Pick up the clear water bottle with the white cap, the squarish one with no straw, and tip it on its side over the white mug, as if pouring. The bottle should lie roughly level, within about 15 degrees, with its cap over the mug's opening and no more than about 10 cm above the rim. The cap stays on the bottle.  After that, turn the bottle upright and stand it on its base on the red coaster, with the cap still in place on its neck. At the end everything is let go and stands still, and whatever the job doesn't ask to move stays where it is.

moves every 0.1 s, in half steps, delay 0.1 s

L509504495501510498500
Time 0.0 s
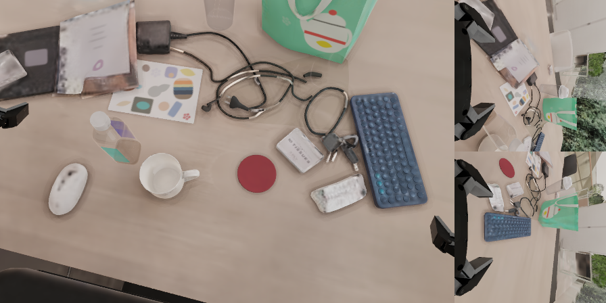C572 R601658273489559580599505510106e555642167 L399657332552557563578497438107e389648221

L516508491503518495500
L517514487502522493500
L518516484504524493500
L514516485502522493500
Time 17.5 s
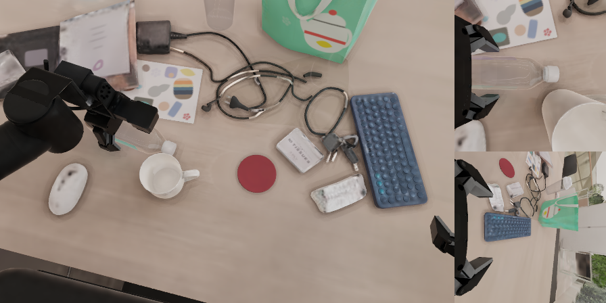C572 R601658273489559580599505510106e555642167 L441697323508600496462500408083e379632265

L513498496505502509500
L513498496505502509500e508492519
L510498499504500507500e504490520
L508496500504502507500
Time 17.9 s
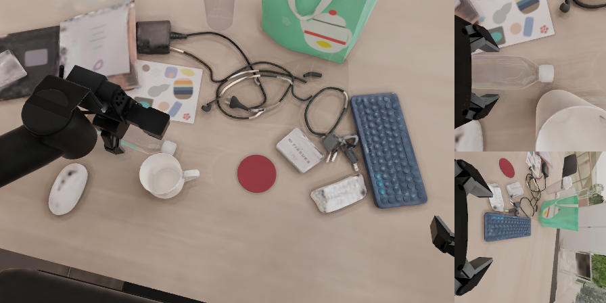C572 R601658273489559580599505510106e555642167 L444697322501600499461499408083e381633267

L508496500505500509500
L513498496505500509500
L513498496505502509500
L511498497505500509500e513492521
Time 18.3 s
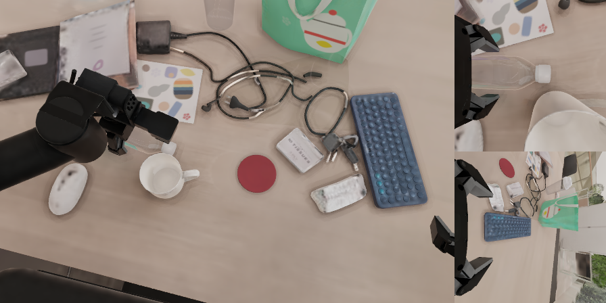C572 R601658273489559580599505510106e555642167 L445697322494600502461500408083e384633269

L512498498505500509500e514490525
L512496498505502509500
L510498499502500506500
L506500500
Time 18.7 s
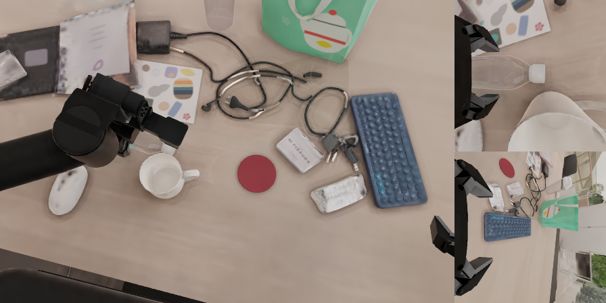C572 R601658273489559580599505510106e555642167 L447697321488599505461500408083e386632273

hold
hold
hold
L500498500500500500461
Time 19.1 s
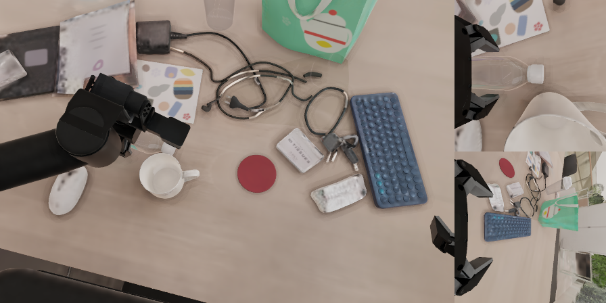C572 R601658273489559580599505510106e555642167 L447697321487599505461499408083e387632273

L500498500500500500461
L500500500500500500472
L500500500500500500486
L500500500500500500487
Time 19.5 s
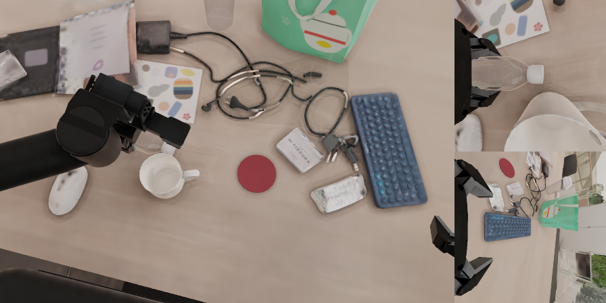C572 R601658273489559580599505510106e555642167 L447697321487599505462499408058e387632273

L500500500500500500487
L500488500
L500476500
L501482502
L501480502e493478517
L499474502e490472522
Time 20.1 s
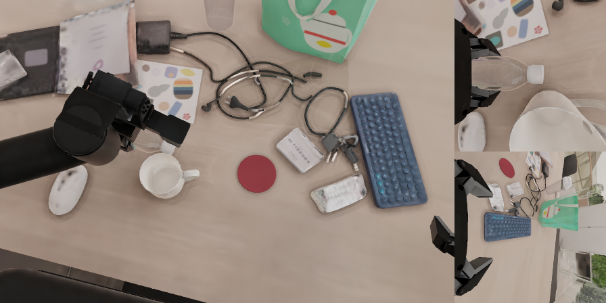C572 R601658273489559580599505510106e555642167 L447694321487599504462499408058e386631274

L499468504
L500470500
L501470502
L501470502e492470521
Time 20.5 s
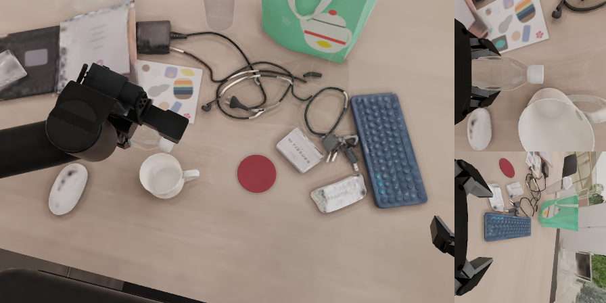C572 R601658273489559580599505510106e555642167 L447688321487599504462499408058e385626277

L501470502e491464526
L499468502
L501468502
L501470502
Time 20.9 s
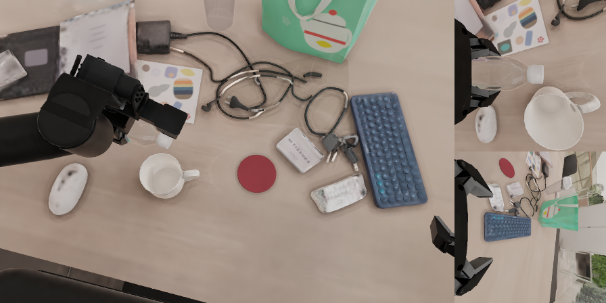C572 R601658273489559580599505510106e555642167 L447682321487599504462499408058e383621281

L499470502e494466521
L499470502e493458525
L499472504
L501474502
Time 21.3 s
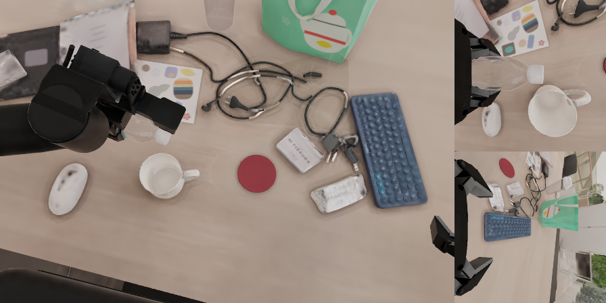C572 R601658273489559580599505510106e555642167 L447676321487599504462499408058e382616284

L500472500
L501468502e495464518
L501468502e496458520
L499468504
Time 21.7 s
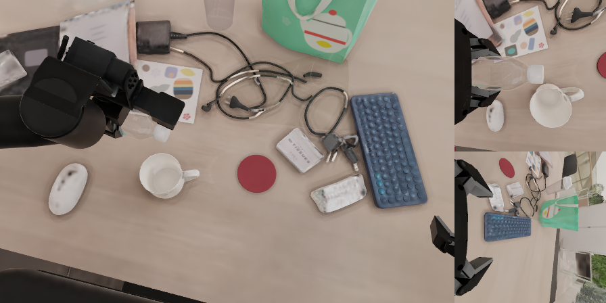C572 R601658273489559580599505510106e555642167 L447670321487599504462499408058e382612287

L499470502
L498478501
L500490500e498476509
Le498480509
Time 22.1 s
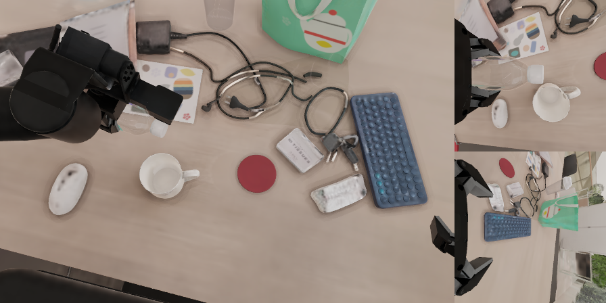C572 R601658273489559580599505510106e555642167 L447666321487599504462499408058e382607288

L498496501
hold
hold
hold
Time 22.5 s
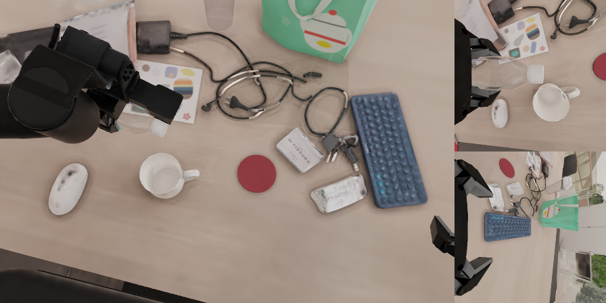C572 R601658273489559580599505510106e555642167 L447665321487599505462500408058e381605289

hold
L500500500500504500490e500498500
L505500503502510501490e500498500
L510500505502516501490e501498502
L515500508501524502490e503496503
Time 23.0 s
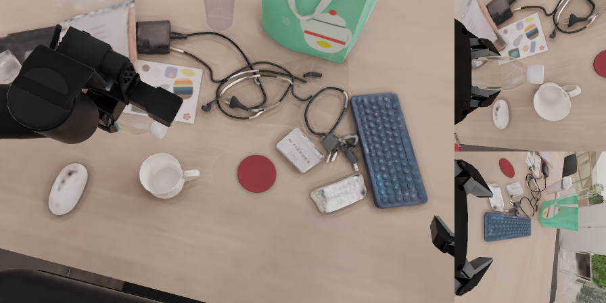C572 R601658273489559580599505510106e555642167 L448665321487599506457500410058e381605289

L517498509501532504490e501496504
L521496508503536503490e501494504
L526498505502540501490e501494504
L528500502501544502490e501494504
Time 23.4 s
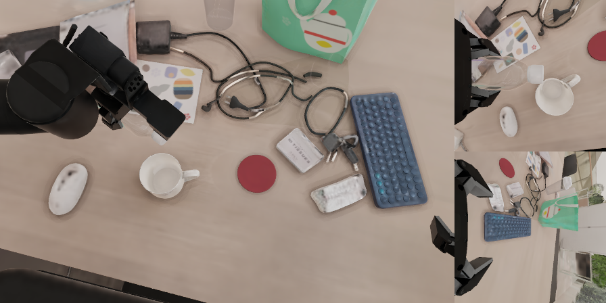C572 R601658273489559580599505510106e555642167 L452665322487599510436499423058e381604290

L529500500501546502490e501494504
L530498497500546500490e501492504
L529498491499546498490e501492504
L526498488499544498490e501492504
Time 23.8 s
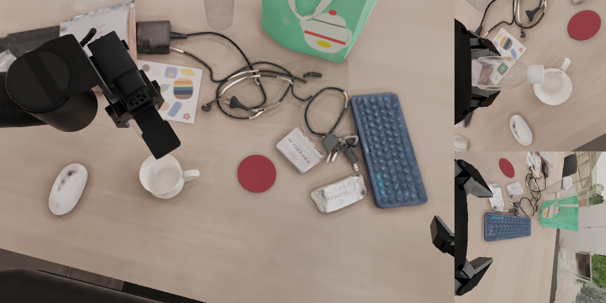C572 R601658273489559580599505510106e555642167 L458666321490599514414499449058e382603290

L523498485498542499490e501494504
L520498484498538499490e503494503
L517498487498532499490e503494503
L513498488498528499490e503496503
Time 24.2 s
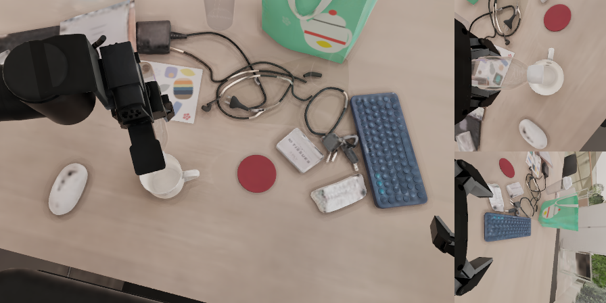C572 R601658273489559580599505510106e555642167 L462665318496599515403499477058e382602291

L509498489498520499490e501496502
L507498494499510498490e501498502
L504498499e501498502
hold
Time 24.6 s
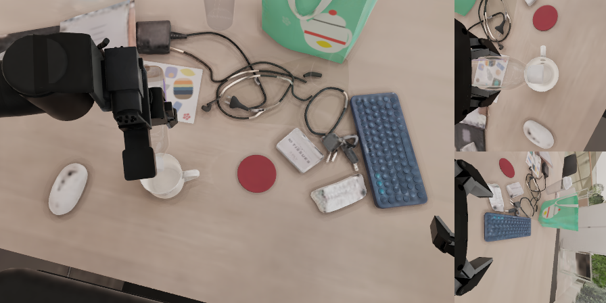C572 R601658273489559580599505510106e555642167 L464665316498599514401500488058e382601291

hold
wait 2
L510500497498500499490e505504503
L531504491489498493490e518518505
L563510481478494484490e535538504
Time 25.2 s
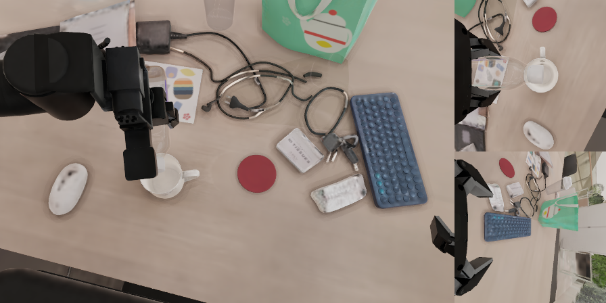C572 R601658273489559580599505510106e555642167 L466665315500599512401501488058e383602292

L591510471468488476490e549558502
L613508460455482470490e561576496
L626502452445478462490e570590483
L629496449435472457490e574598467
